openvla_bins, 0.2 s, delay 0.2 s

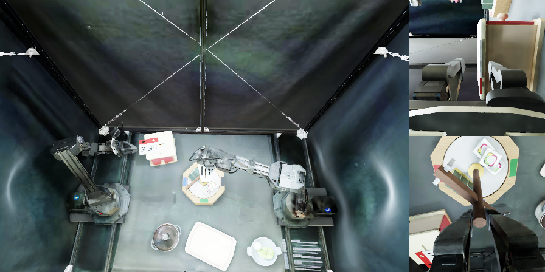R -1 157 1048, -2 44 90, -4 90 -44, 15. L -371 69 1221, 100 1 5, -5 44 90, 31. Camera 1247, 1 -44 -90

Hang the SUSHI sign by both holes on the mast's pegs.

128 128 128 128 128 128 0 128 127 130 129 126 118 121
